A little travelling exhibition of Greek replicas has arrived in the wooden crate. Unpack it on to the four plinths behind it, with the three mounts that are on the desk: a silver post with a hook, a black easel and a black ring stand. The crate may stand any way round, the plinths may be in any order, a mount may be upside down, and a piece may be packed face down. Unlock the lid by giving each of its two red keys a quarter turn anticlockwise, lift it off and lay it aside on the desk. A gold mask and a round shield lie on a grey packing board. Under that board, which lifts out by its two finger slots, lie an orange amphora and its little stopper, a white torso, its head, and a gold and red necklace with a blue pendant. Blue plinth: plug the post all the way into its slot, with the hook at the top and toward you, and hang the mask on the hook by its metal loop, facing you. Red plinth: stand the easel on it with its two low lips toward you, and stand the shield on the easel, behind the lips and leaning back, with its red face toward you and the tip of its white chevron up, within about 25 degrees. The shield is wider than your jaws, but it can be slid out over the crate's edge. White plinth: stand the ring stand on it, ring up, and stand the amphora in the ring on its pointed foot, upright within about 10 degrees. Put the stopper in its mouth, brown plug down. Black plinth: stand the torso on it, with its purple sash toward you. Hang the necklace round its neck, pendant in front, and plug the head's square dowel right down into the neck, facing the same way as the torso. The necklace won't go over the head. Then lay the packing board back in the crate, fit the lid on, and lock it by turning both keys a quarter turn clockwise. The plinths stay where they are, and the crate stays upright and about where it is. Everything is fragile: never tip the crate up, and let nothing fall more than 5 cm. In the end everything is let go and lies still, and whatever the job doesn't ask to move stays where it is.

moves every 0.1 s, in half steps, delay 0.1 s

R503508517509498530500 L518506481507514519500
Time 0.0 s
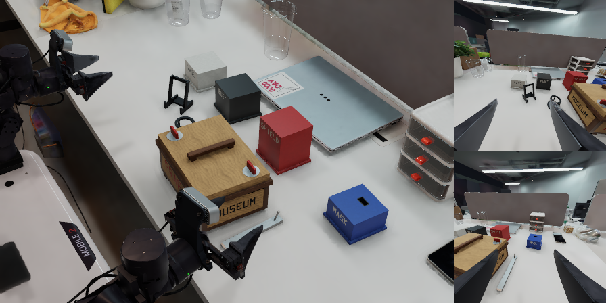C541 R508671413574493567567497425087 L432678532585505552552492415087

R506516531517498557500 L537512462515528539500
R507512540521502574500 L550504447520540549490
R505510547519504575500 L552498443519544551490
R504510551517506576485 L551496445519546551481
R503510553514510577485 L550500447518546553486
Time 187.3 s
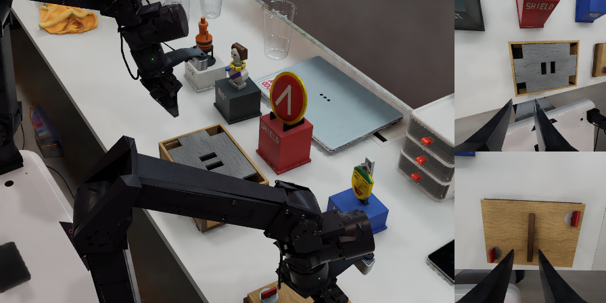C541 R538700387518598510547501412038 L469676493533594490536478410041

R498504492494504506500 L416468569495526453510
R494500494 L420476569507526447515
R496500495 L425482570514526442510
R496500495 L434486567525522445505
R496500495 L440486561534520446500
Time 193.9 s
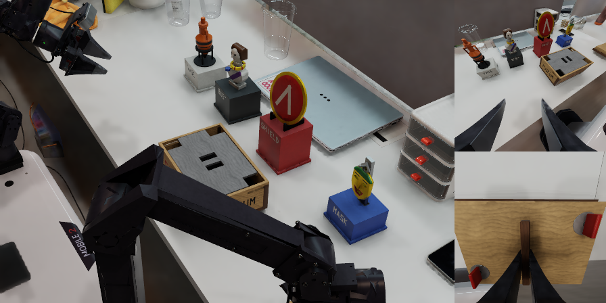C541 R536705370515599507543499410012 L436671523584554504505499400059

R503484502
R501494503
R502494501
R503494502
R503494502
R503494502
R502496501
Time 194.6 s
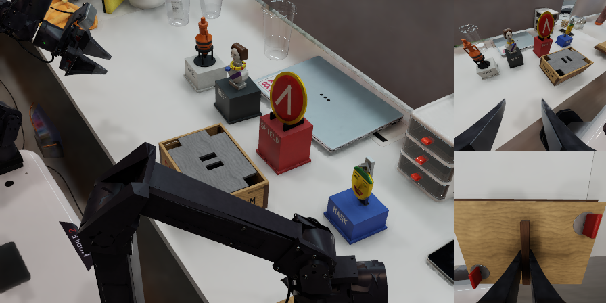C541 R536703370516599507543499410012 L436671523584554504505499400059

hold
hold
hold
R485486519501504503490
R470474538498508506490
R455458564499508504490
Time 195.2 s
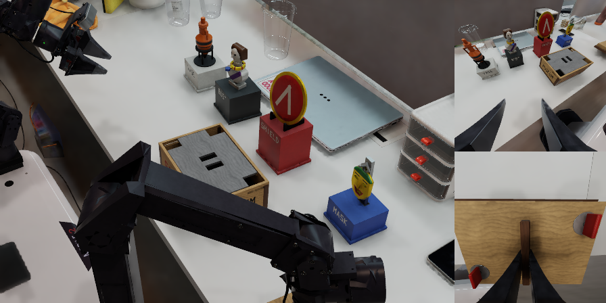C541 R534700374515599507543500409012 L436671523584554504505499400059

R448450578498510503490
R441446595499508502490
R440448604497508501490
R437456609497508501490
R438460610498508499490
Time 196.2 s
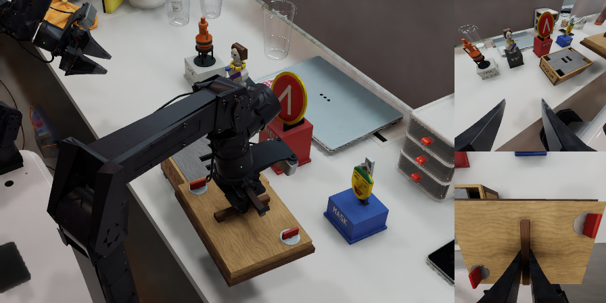C541 R505681430514599509545501410012 L436671523584554504505499400059

R453500625
R460508625498504496490
R466514624496502495490
R481520612496502495490
R488526600496502495490
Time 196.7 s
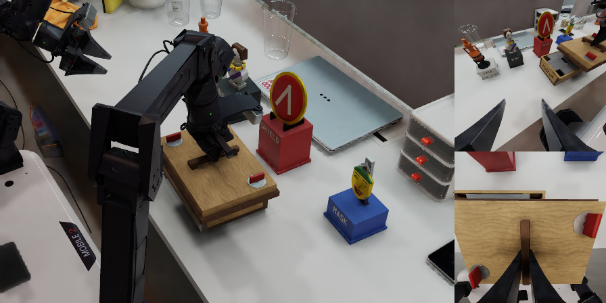C541 R493682462513599509547502412012 L436671523584554504505499400059

R497524577497502493490
R503520560499502494490
R507510529499502494490
R508504506499502494490
R507500497496502495490
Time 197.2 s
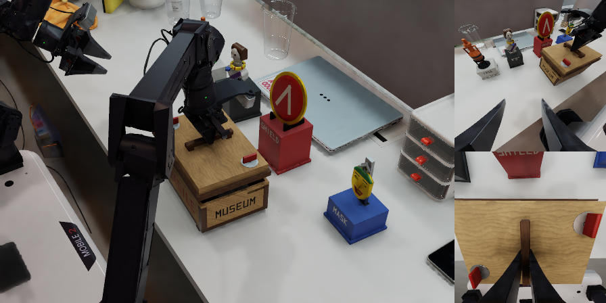C541 R493686475514599509546502411012 L436671523584554504505499400059

R507500497497502493490
R507500497499502494490
R507502497
R506500499
R504498501
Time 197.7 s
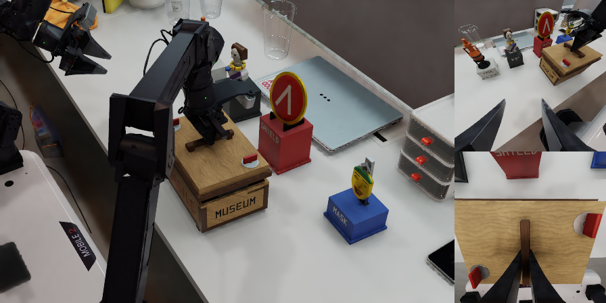C541 R493687474515599508546500411012 L436671523584554504505499400059

hold
hold
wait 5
R501510503
R502518504
R501518503
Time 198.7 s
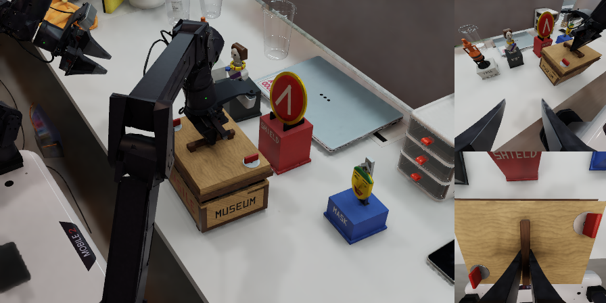C541 R494688475516598508546500411012 L436671523584554504505499400059

R500516500
R500516500
R500516500
R499516497
R501518496
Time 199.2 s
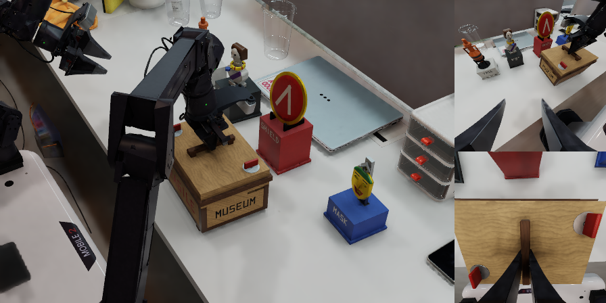C541 R493691475516598508546500411012 L436671523584554504505499400059

R499514497
R500508500
hold
R500504500
R500504500
R500504500
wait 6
R497502501500500500527
R498502499500500500527
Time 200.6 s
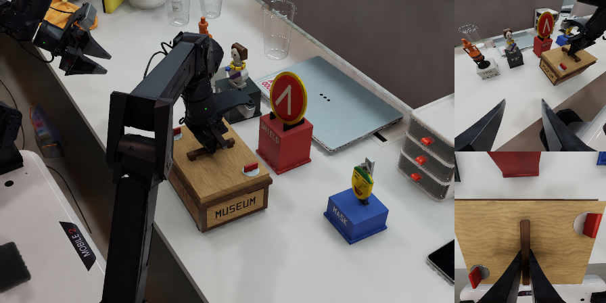C541 R493693474516598509546500411017 L436671523584554504505499400059

R499500497498500499520
hold
hold
hold
hold
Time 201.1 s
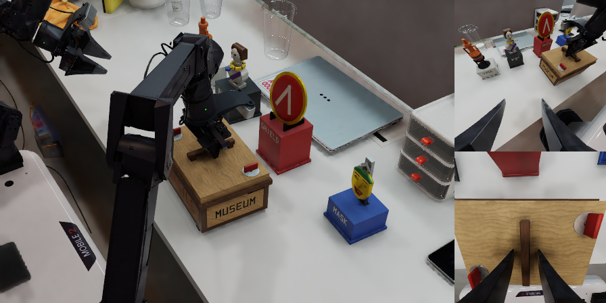C541 R493693474516598508546500411037 L436671523584554504505499400059

R498476492496500499500
R497454483492500502500
R496442488494500501500 L509508489478490514500
R497442498498498503500 L520518477460480528500
R506456499 L533522462452478543493
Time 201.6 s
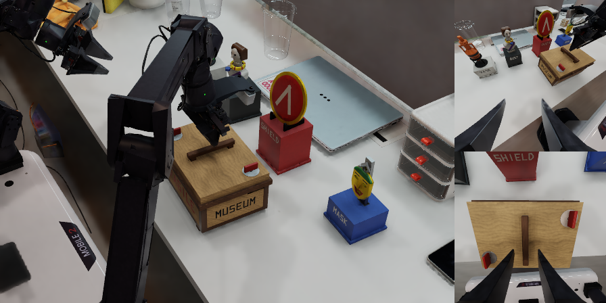C541 R493681474517598508546500411037 L439672520580560500508489401059

R512474489498496506500 L539518452452478550493
R522492481497496508500 L548512443461480555485
R529498478500496507500 L553510439467480560488
R532502478500494507493 L555514438479478560484
R531504479503494507493 L554516440489478560489
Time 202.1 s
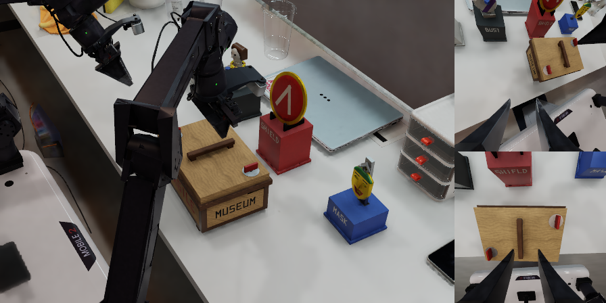C541 R499677470513599508547501412035 L454673506548586485528469409037

R532508481504494505493 L552520443501480556489
R531510482504494505500 L550524450511482553494
R539518478503494507500 L550532454518484545500
R543528471500494507500 L550538457522486539500
R540530472500496507500 L537536467522490529500
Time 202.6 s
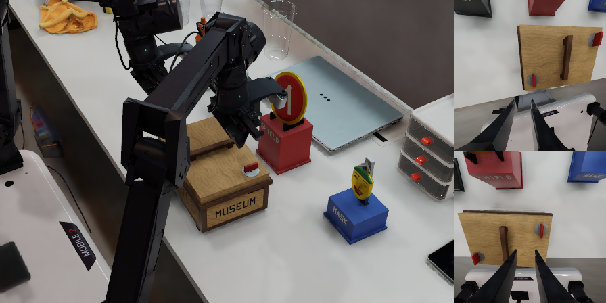C541 R508681463508599508548503412028 L471679491515599494544488411027

R533528479501498506500 L523532477520494521500
R514516493 L504516493514496512500
R504506501 L495506504508498506500
R497500505 L491498511505498503500
R496500502 L492498512505498503500
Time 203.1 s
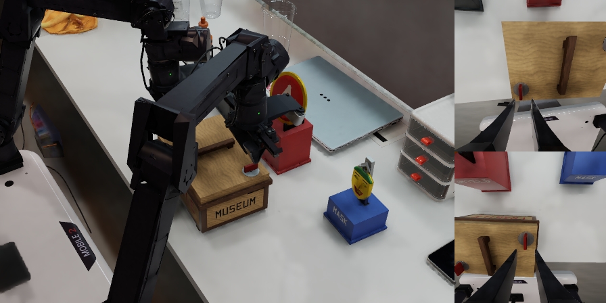C541 R513684460507599508548504412028 L475684487507600501546497411027

L492498509
R498500503 L490500508
L494500506
L496500502
hold
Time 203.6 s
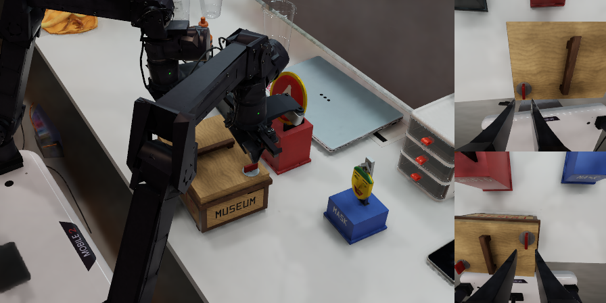C541 R513684460506599508549504413028 L474683488506600503547500412027

hold
hold
R501520506 L502520501
R503540509 L504542501
R501544506 L506542502
R501534503 L505530503
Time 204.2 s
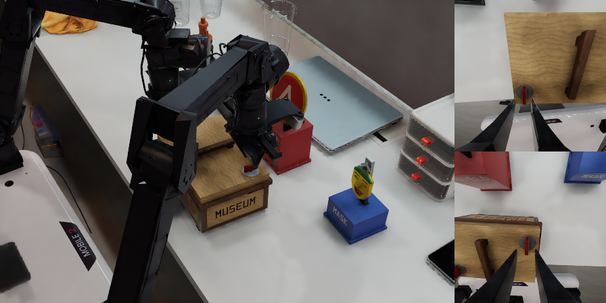C541 R513690461506599508549504413028 L473689488504600503547501412027

R500518500500500500491 L503516502499500497493
R500504500500500500491 L503504502499500497493
R500498500500500500495 L504496501
L503496499
L502496501
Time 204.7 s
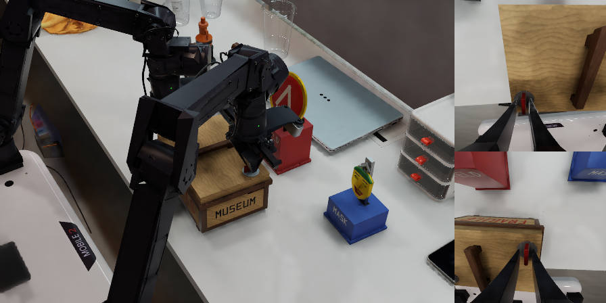C541 R513692461506599509549505413020 L473692488505600503547501412021

L502496501
R498500499500500500492 L502498501500500500492
R498500499500500500492 L502500501500500500492
R498500499500500500495 L500500500500500500495
hold
hold
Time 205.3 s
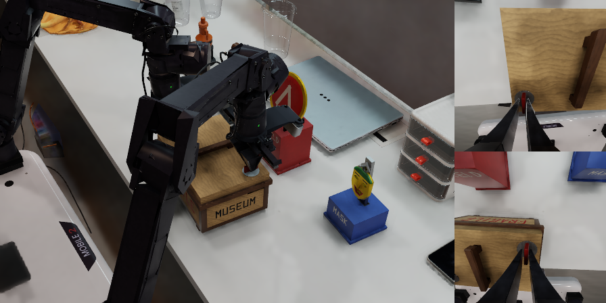C541 R513692461506599508549504413012 L474691489505600503547500412012

hold
R500500500500500500494 L500500500500500500494
R500500500500500500494 L500500500500500500494
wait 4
R502500501501520503500 L500500500502520501507
R502500501502540504500 L500500500502540501500
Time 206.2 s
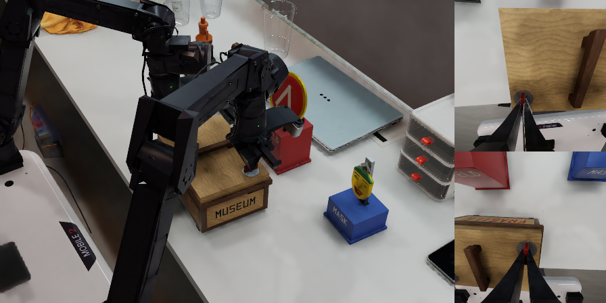C541 R513692461506599508546505411007 L474691488505600503544500410006

R500500500504558505500 L500500500502558501500
R502500501504568508500 L498500499500566500500
R501500503506576509500 L499500497500574500500
R499500502506580509500 L499500497500578500500
R499500502506582509500 L498500496500578500500
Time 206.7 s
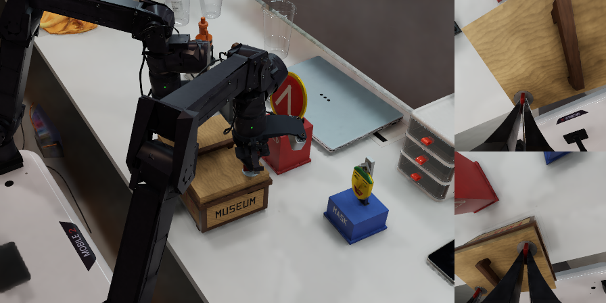C541 R513692461506600508498508400007 L474691488506600501495501400006

R499500502506582509500 L498500496500578500500
R501500503506578509500 L498500496500574500500
R501500503506576509500 L498500496499572502500
R499500502506576509500 L498500496499574502500
R499500502506578509500 L498500496499576502500
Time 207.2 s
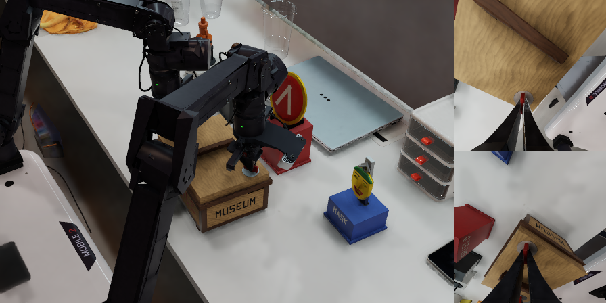C541 R513692461505600507442509419007 L474691488505600498442501419006

R501500503507574507500 L498500496499570502500
R501500503507570507500 L498500496499566502500
R501500503506554506500 L498500496499552502500
R501500503504542505500 L501502496499540502500
R501500503502524504500 L499502497499522502500
